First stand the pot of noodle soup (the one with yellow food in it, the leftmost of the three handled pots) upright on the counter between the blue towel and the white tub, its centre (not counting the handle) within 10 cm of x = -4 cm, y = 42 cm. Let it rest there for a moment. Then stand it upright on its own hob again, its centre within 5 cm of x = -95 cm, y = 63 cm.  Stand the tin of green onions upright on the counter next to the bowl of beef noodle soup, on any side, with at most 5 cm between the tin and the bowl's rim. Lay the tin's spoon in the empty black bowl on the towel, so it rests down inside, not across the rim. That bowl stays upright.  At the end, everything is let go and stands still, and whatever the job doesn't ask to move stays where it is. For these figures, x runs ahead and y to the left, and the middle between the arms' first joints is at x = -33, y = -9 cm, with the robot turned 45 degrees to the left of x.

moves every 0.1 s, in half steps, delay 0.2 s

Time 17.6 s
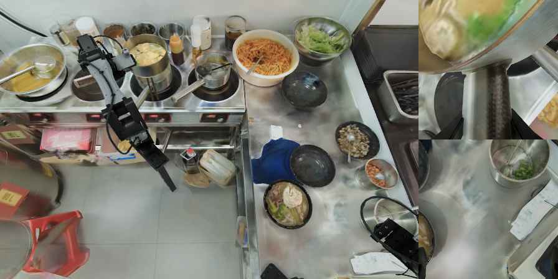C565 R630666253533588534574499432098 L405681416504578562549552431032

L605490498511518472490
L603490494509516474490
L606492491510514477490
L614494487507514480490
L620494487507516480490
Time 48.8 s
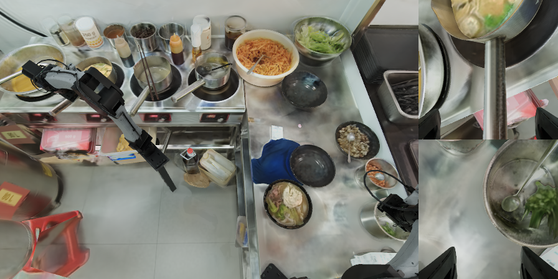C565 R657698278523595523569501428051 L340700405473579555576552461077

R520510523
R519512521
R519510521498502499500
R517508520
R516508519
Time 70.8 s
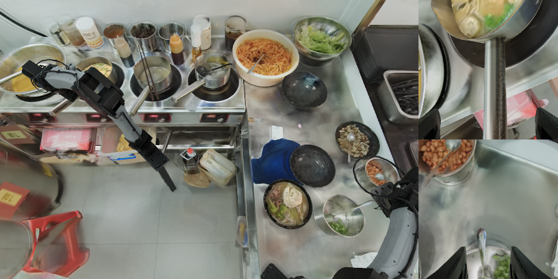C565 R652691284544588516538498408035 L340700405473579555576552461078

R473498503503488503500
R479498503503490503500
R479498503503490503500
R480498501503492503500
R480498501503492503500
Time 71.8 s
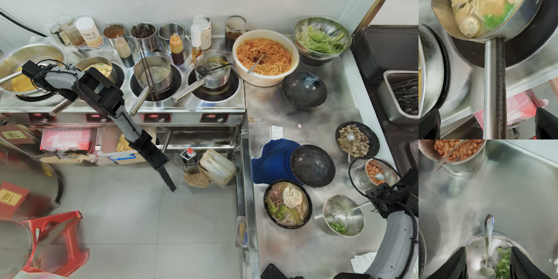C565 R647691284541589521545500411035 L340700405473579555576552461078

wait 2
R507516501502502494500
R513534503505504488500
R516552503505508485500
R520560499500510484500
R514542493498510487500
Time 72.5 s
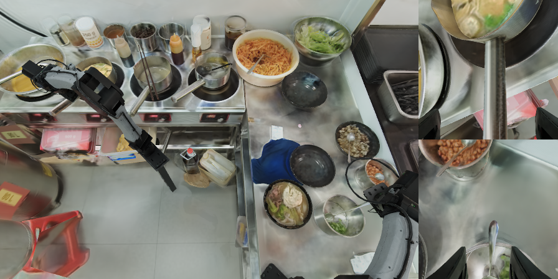C565 R648695286545586525545502411035 L340700405473579555576552461078

R515536492499512489500
R518528494500512487500
R518530494502514489500
R515526492499512492500
R512522492499512492500
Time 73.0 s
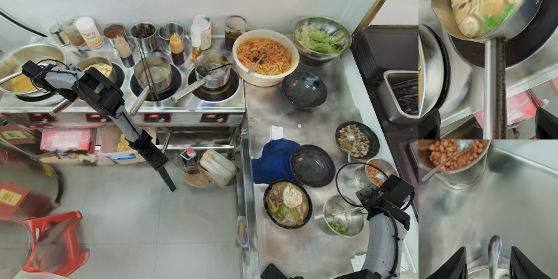C565 R651703287552582526544501410035 L340700405473579555576552461078

R512520495501510493500
R511522494501510493500
R511522494500510494500
R511522494500510494500
R511520496500510494500
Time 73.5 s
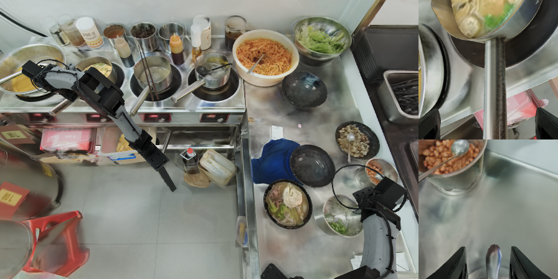C565 R652708288557578526541500409035 L340700405473579555576552461078

R510520495500510497500
R508518494498510499500
R508516494497508500500
R505514494497508500500
R507514495497508500500
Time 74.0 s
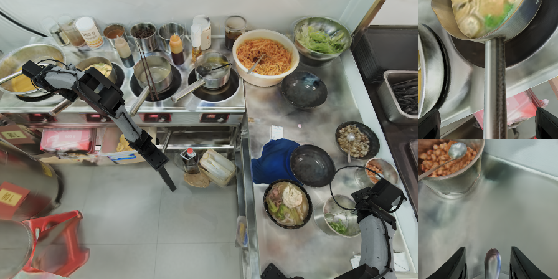C565 R653709288560576526540500408035 L340700405473579555576552461078

R507514495497508500500
R507514495497508500500
R505514497499506502500
R504512498
R501506498
hold
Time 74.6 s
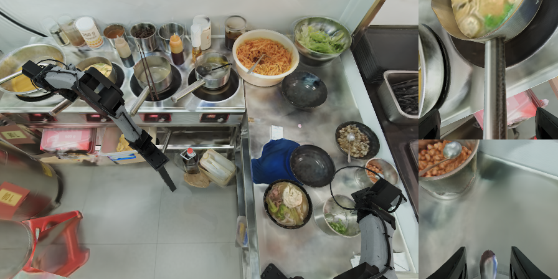C565 R654711287561576524537499407035 L340700405473579555576552461078

hold
hold
R500502500499500502465
R500502500499500502465
R500500500500500500489
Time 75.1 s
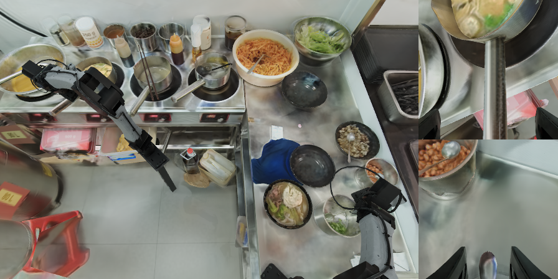C565 R654711287561576523536499407024 L340700405473579555576552461078

R500500500500500500490
R500500500500500500490
R500500500500500500490
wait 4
R510482503
R520464507
R531438513
R542410525507498495490
R543396521508498494490
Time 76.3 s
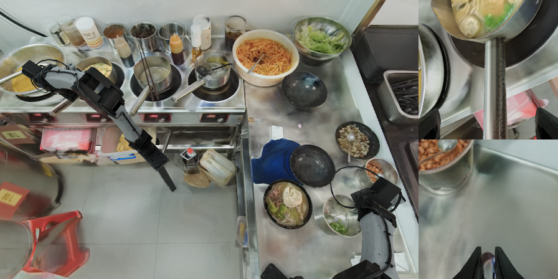C565 R653712286559578521536497407011 L340700405473579555576552461078

R538394520507496495490
R527392515504496495490
R522390514507496495490
R516388512507496495490
R516388509507496495490
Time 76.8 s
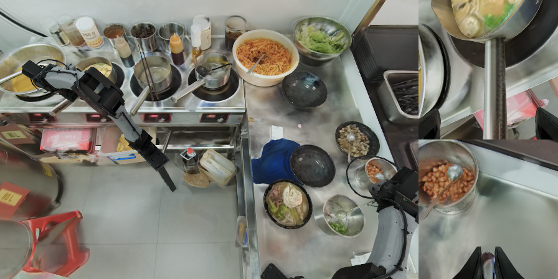C565 R659694289559578520535497406011 L340700405473579555576552461078

R504412520509506505490
R492436530512514513490
R483478544516524522490
R474506552520530525490
R469524555522534530490
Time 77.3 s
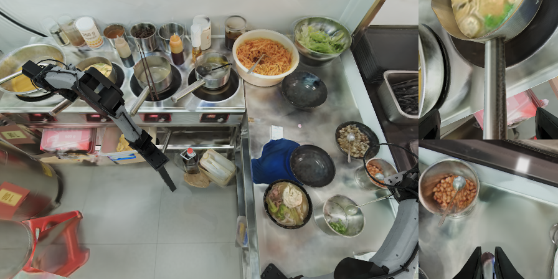C565 R660679290557581517533497406011 L340700405473579555576552461078

R466528552524536531490
R466532558525538529490
R462536562525536529490
R471522549520528523490
R475528547517520517490
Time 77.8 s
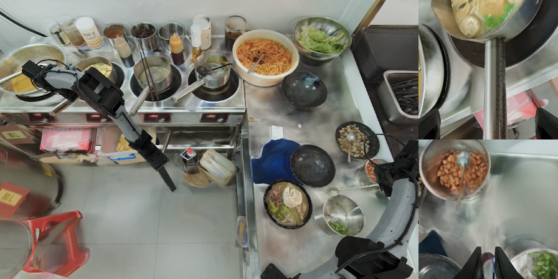C565 R653688300541591510510507401011 L340700405473579555576552461078

R480534551516516512490
R478546560515514510490
R478538544511510509490
R480550541506506508490
R483554544503504505490
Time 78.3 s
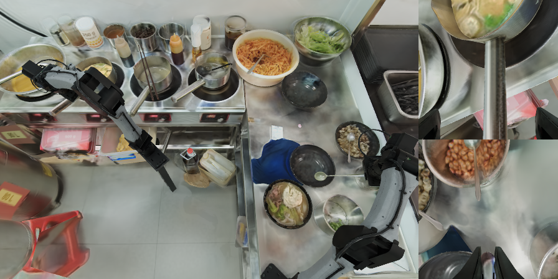C565 R649697309534593512496514401011 L340700405473579555576552461078

R481570550
R483556535
R486552528
R491542526
R491546526
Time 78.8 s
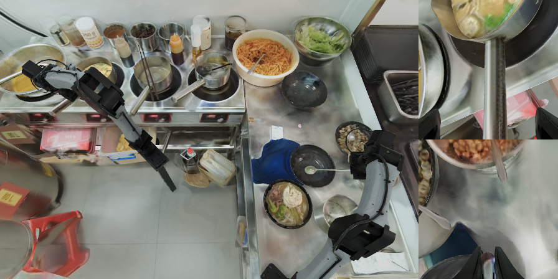C565 R647709318532594512494515401011 L340700405473579555576552461078

R489548522
R490542518
R495532512
R496526507
R497524503
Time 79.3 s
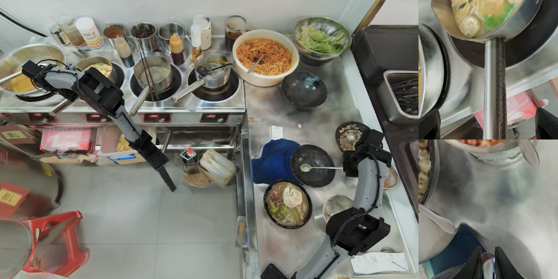C565 R645717322532594513494516401011 L340700405473579555576552461078

R496524502
R496524502
R496522502
R496518502
R496512502
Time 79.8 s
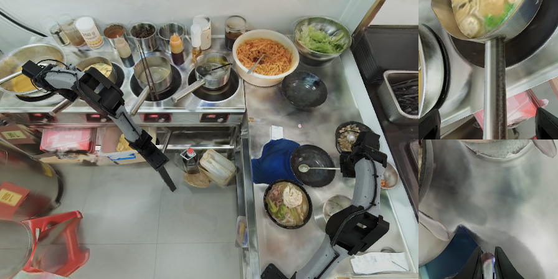C565 R645721323532594513493516401011 L340700405473579555576552461078

R497504503
R497502503
R497502503
R497502503
hold
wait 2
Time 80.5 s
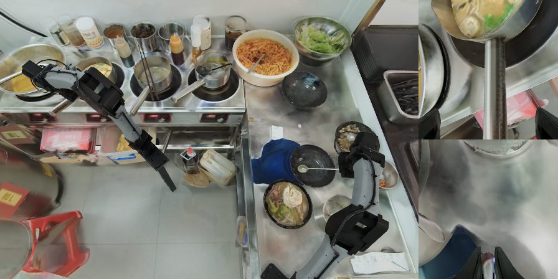C565 R645722323532594513494515401011 L340700405473579555576552461078

hold
R501502498500500500524
R500502500500498500524
R500502497500500500517
hold
hold
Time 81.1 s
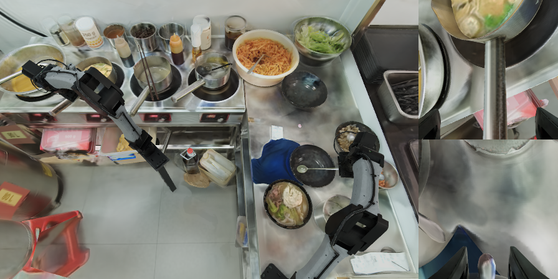C565 R645723323532594513494516401034 L340700405473579555576552461078

R502494501
R493470496501500498507
R484446494503500500507
R471404488503500500515
R464358493508500497512
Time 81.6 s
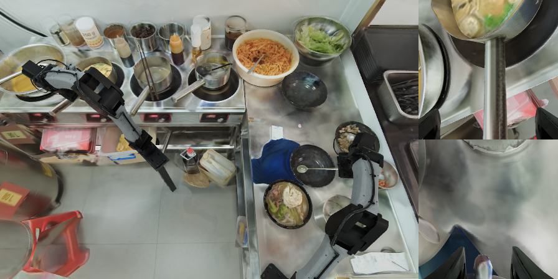C565 R644724322531595511494513401039 L340700405473579555576552461078

R469338505518500492513
R475342508520500489508
R488384505518502492500
R497426503515502492500
R502454501511502494500
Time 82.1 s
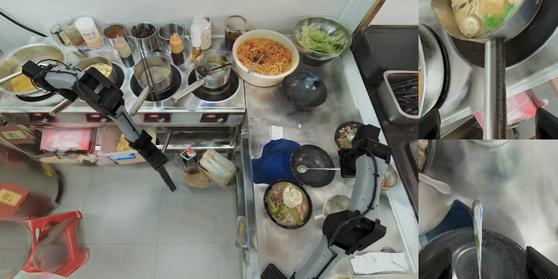C565 R637707319529595508495510401059 L340700405473579555576552461078

R500460500510502495500
R500460500508502497500
R500460500508502497500
R500462500510502495500
R500470500508500497500
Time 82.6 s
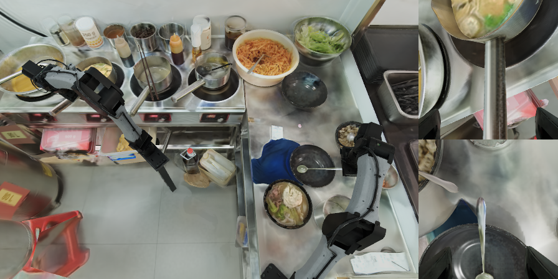C565 R637704320530595510494512401059 L340700405473579555576552461078

R500482500
hold
R500516500
R500516500
R500516500
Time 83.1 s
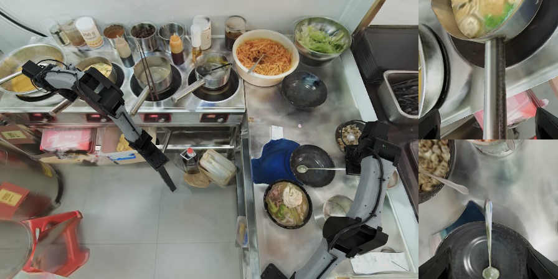C565 R637698320533593515494517402059 L340700405473579555576552461078

R500514500
R500512500
R500512500
R500510500
R500508500
R499506502
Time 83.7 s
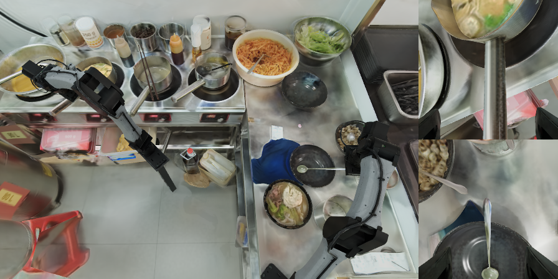C565 R637698320532594514494517402059 L340700405473579555576552461078

R502506501
R502506501
R500506503
hold
hold
R500496500
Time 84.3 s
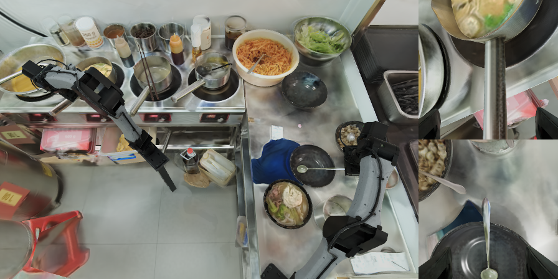C565 R637700320532594513494516401059 L340700405473579555576552461078

R500494500
R500494500
R500494500
R500494500
R500494500
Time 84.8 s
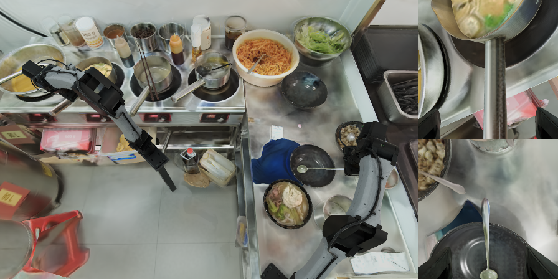C565 R637700320532594513494516401059 L340700405473579555576552461078

done
